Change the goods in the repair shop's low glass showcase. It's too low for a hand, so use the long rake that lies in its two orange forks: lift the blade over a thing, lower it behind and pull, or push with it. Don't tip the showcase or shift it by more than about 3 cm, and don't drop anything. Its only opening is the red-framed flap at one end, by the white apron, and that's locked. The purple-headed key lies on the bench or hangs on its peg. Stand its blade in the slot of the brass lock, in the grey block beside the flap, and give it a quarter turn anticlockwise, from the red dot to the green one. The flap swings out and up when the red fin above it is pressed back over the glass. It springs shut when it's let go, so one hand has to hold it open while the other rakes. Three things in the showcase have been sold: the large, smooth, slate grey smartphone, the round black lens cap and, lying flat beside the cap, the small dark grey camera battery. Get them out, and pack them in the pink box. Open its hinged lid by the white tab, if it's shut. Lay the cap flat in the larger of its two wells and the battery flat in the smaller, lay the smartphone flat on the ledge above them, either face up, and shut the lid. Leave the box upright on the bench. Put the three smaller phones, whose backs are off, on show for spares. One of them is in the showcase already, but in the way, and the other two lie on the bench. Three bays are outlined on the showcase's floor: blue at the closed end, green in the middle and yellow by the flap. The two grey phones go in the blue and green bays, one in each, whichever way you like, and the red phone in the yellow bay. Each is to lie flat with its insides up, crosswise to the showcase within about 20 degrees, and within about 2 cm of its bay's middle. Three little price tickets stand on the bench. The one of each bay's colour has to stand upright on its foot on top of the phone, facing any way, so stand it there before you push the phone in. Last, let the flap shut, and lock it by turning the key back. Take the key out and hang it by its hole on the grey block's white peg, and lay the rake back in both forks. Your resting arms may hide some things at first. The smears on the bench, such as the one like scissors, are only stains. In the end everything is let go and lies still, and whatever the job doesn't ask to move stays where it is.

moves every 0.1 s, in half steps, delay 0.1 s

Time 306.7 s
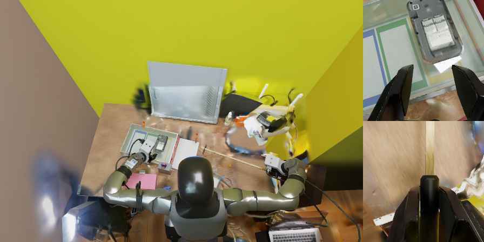C560 R597761334470595513541500591018e588701294 L455765362534575556584502446045e428707301

L519490518504484495515
L519490516504486495508
L519490516505488496500e500520507
L518490514505490496500e501520504
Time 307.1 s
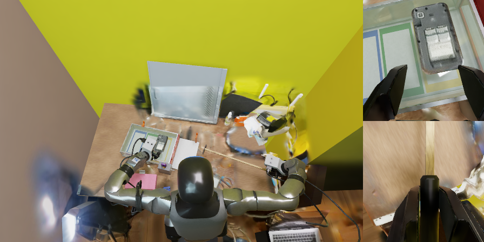C560 R597761334470595513541500591018e588701294 L457765365530574560589501455060e428709303

L516488515505490496500
L513480518508494497500
L514488512505494496516
L514488512505494496516
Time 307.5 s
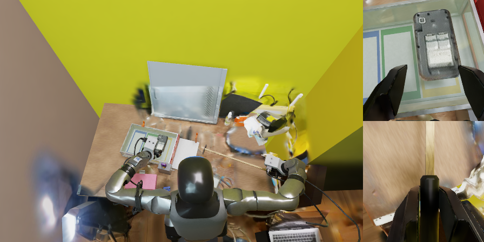C560 R597761334470595513541500591018e588701294 L459764366526573563592500461063e428712304

L517490512504494495509
L514490512503494498500
L514490512503494498500
L514490512503494498500
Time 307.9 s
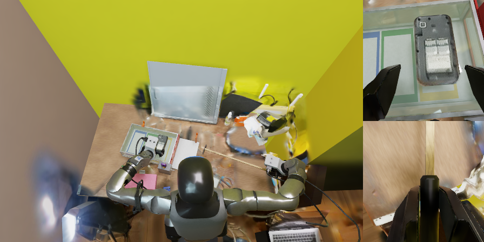C560 R597761334470595513541500591018e588701294 L460764368524572565594500466075e428713305

L514488512505494496500
L514488512505494496500
L514488512505494496500
L517488512505494496500
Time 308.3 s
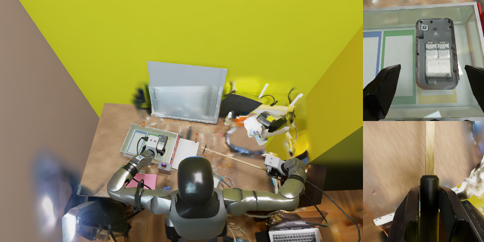C560 R597761334470595513541500591018e588701294 L461764369521572566596499470075e429714306

L514488512505496496500
L513488508505500496500
L510488507
L509488506
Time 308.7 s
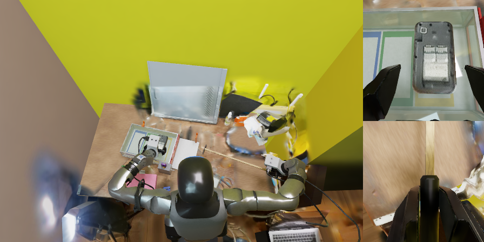C560 R597761334470595513541500591018e588701294 L462764370520572567596499473075e429715307

L509488506
L509488506
L509490506
L509490506
L509490506
L509490506
L509488506
L509488506
L509490506
L509490506
L509490506
L509490506
L509488506
L508490504
L504494502
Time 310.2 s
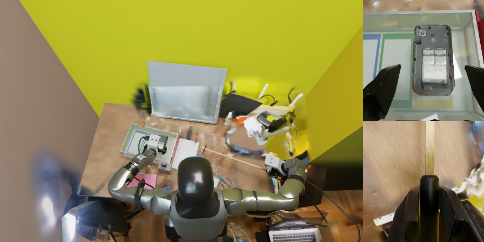C560 R597761334470595513541500591018e588701294 L462763370520571567596498473075e429716307

L504496502
L504496502
L501496502
L503496500
L503496500
L501496502
L501496502
hold
L501500504
L502502506
L503504508
L502506509
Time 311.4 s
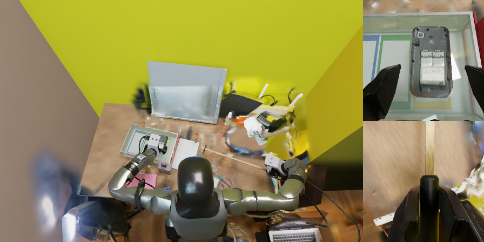C560 R597761334470595513541500591018e588701294 L463763371521571568596497473075e429716307

L500506507
L499508506
L501508504
L502508506500504500500
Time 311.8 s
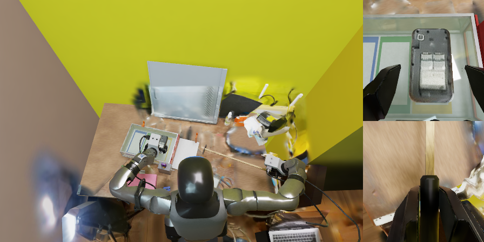C560 R597761334470595513541500591018e588701294 L463764372521570568596497473075e430717308

L502508506
L501506504
L501508504
L502508506
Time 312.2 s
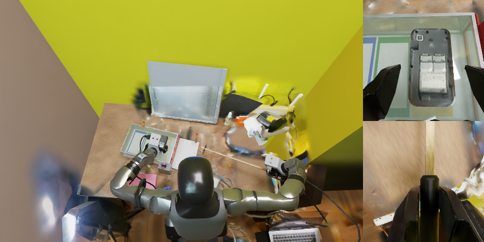C560 R597761334470595513541500591018e588701294 L464765373522570568596497472075e430718309

L502508506
L502508506
L501506504
L501506504
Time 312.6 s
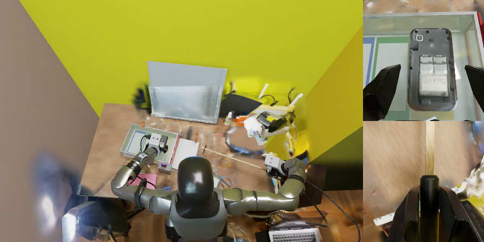C560 R597761334470595513541500591018e588701294 L464767374522570567596497472075e431719310

L501506504
L502508503
L501510502
L501510502
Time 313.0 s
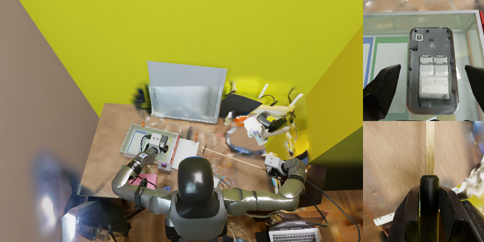C560 R597761334470595513541500591018e588701294 L464768374522570568596497472075e431720310

L500508500
L500508500
L500508500
L500510500
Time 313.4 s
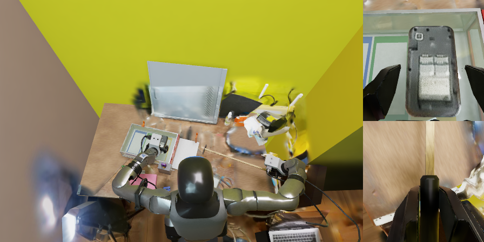C560 R597761334470595513541500591018e588701294 L464769374522570568596497472075e431721310

L502510499e503514498
L502510499e503516498
L502510499
L500512497
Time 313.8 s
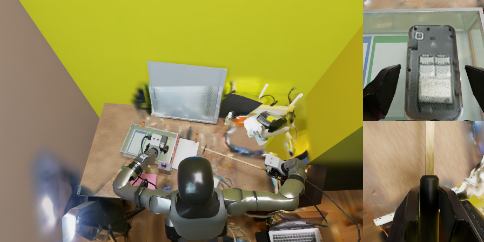C560 R597761334470595513541500591018e588701294 L464770375522569569596497472075e432722310

L500500500500500500500
L500500500
hold
hold
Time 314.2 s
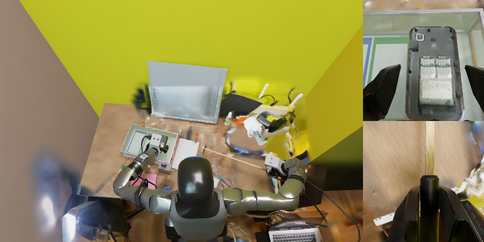C560 R597761334470595513541500591018e588701294 L464770375522569569596497472075e432723310

hold
L502500499500500500460
L502500499500500500460
L502500499500500500460
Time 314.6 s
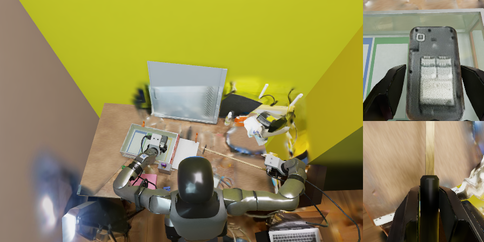C560 R597761334470595513541500591018e588701294 L464770375522569569596498472059e432723310

L502500499500502500460
L502502499500502500460
L502502499500502500460
hold
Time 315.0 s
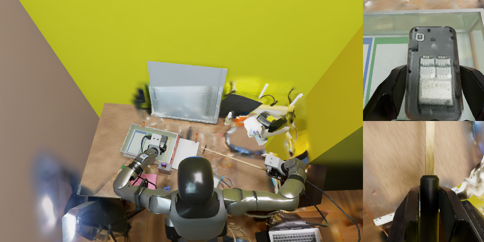C560 R597761334470595513541500591018e588701294 L464770375522569569596498472056e432723310

hold
hold
hold
L503480498
L505460496
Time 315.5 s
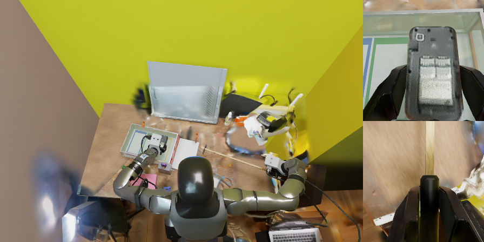C560 R597761334470595513541500591018e588701294 L464770375522569569596498471056e432723310

L516456495500498500490
L528464497
L532476493
L534478495502498499490
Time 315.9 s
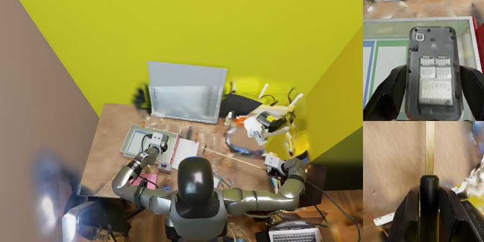C560 R597761334470595513541500591018e588701294 L466765374521570568596498472056e431721310

L534476495
L532476493502496499490
L531476494
L524482495e509518508
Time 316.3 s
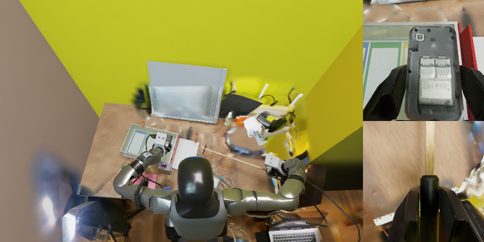C560 R597761334470595513541500591018e588701294 L471762373520570569596498474056e432722312

L525486496e510522507
L526486495502498499490
L531484494
L534488492503496500490
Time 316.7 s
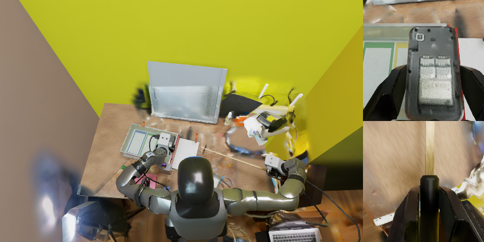C560 R597761334470595513541500591018e588701294 L476761371520570569597498475056e434725314

L536488491
L534490492
L533490490500498500490
L525492494e520524513
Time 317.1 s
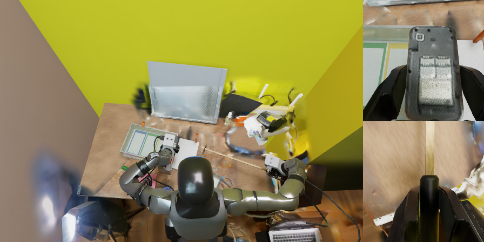C560 R597761334470595513541500591018e588701294 L481759370518569570597498477056e437728316

L527494492500498500490e522526513
L528494494
L530492493501496502490
L533496490
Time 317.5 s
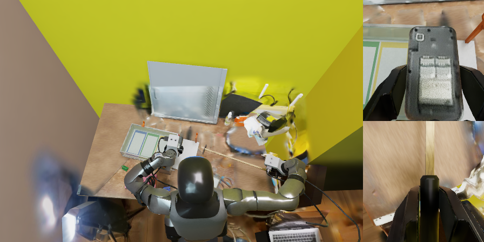C560 R597761334470595513541500591018e588701294 L486759369517570569598498478056e440731318

L536496488
L533496490501498502490
L534496489
L527498492
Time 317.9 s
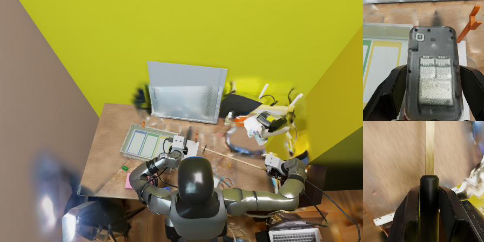C560 R597761334470595513541500591018e588701294 L492759367516570569598498480056e445734321

L522506493501498502490
L521514494
L521520494
L516524495
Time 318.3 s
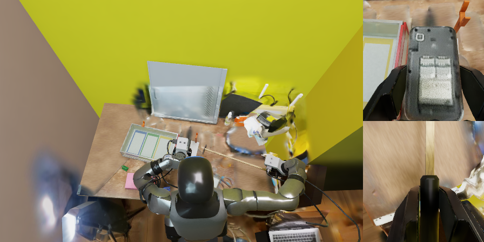C560 R597761334470595513541500591018e588701294 L496761366515571569598498481056e448737322

L519524496
L520522497503498500490
L519522496
L513512498
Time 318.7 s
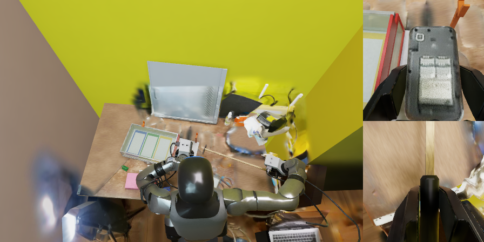C560 R597761334470595513541500591018e588701294 L499766365514571569598498482056e451740321

L507512500
L507514500
L509518498
L509516498
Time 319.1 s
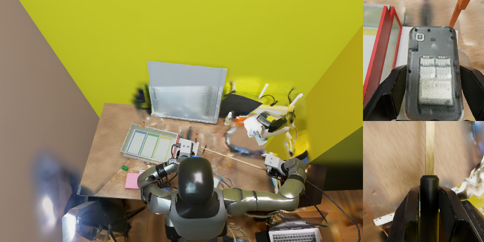C560 R597761334470595513541500591018e588701294 L500769364513571570599498483056e452742320

L507514500
L507512500
L507510500
L509510498
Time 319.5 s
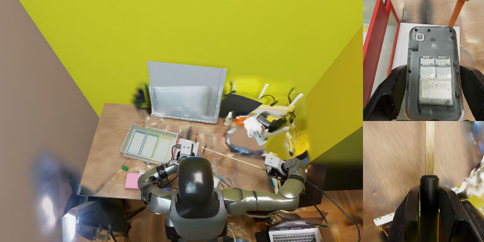C560 R597761334470595513541500591018e588701294 L500772364513571570599499483056e452743319

L508508497
L508508497
L507506500
L507506500
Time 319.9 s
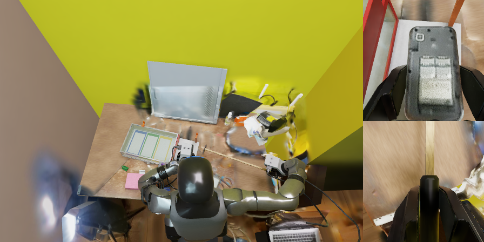C560 R597761334470595513541500591018e588701294 L500774364513571570599499483056e453744319

L509506498
L508506497
L509506498
L509506498
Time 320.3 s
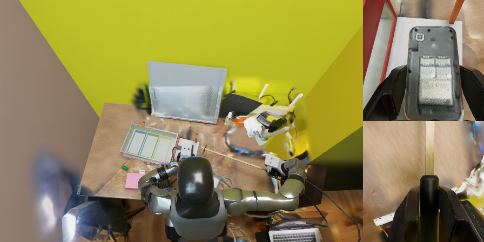C560 R597761334470595513541500591018e588701294 L500776364513571570599499483056e453744318

L507506500
L508506497
L508506497
L509502498
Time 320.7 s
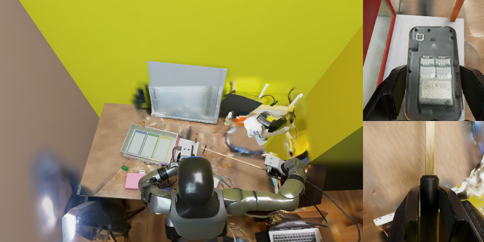C560 R597761334470595513541500591018e588701294 L500778364513571570599499483056e453745318

L509498498
L509496498
L507496500
L509496498
L509496498
L506496498
L506496498
L506496498
L509496498
L509496498
L507496500
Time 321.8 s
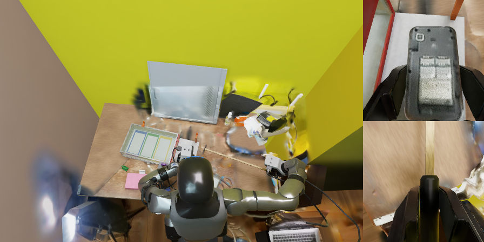C560 R597761334470595513541500591018e588701294 L500778364513571570599499483056e453745317

L506496498
L506496498
L504494499
L506496498
L507496500
L507496500
L507496500
L504496499
L504496499
L504496499
L506496498
L506496498
L506496498
L504500499
L506504498
L504506499
L502508499
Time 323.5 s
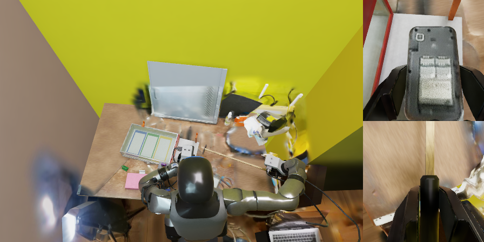C560 R597761334470595513541500591018e588701294 L501778364514570570598499482056e453745317

L500510497
L500512497
L500512497
L502510499
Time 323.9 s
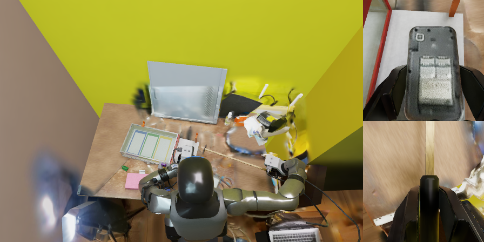C560 R597761334470595513541500591018e588701294 L501780364514570570598499482056e453745317

L502510499
L502510499
L500510500
L503510500
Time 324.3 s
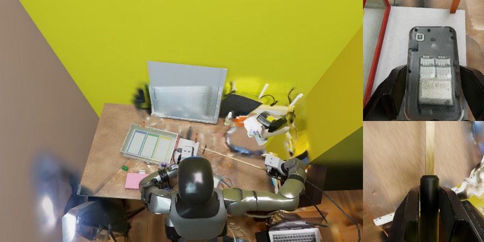C560 R597761334470595513541500591018e588701294 L501782364514570570598499482056e453746316

L502510499
L502508499
L502508499
L502508499
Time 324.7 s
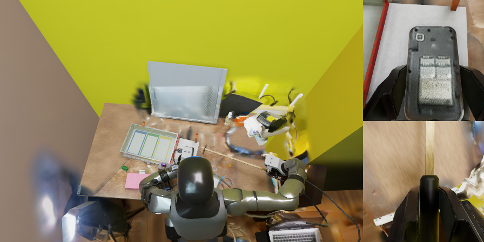C560 R597761334470595513541500591018e588701294 L501783364514570570598499482056e454746316

L502508499
L502508499
L502510499
L500512497
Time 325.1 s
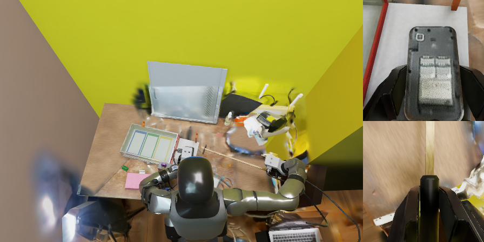C560 R597761334470595513541500591018e588701294 L501784364514569571598498483056e454747316

L499514496
L500500500500500500490
L500500500
hold
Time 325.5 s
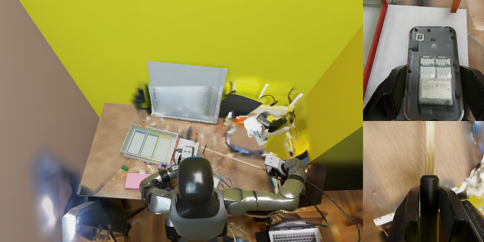C560 R597761334470595513541500591018e588701294 L501784365514569571598498483056e454747316

hold
L502500499500500500514
L502500499500500500514
L502500499500500500512
hold
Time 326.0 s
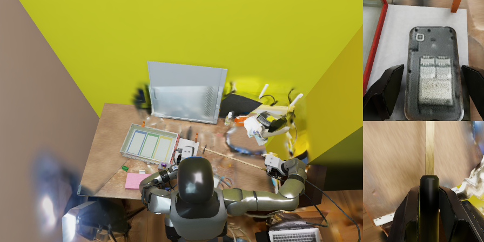C560 R597761334470595513541500591018e588701294 L501784365514569571598498483068e454747316

hold
L502500499
L500484500
L500470500
L502460499
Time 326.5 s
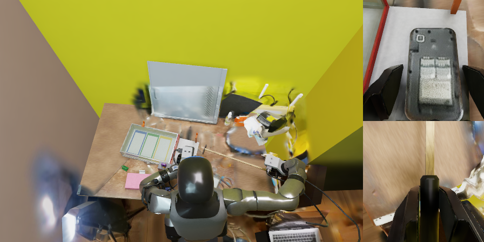C560 R597761334470595513541500591018e588701294 L501782365514568572599498483069e454746316

L500458500
L499474498
L499488498
hold
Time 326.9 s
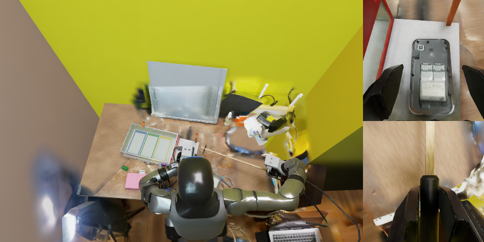C560 R597761334470595513541500591018e588701294 L502776365514568572598498483069e453745318

hold
hold
hold
hold
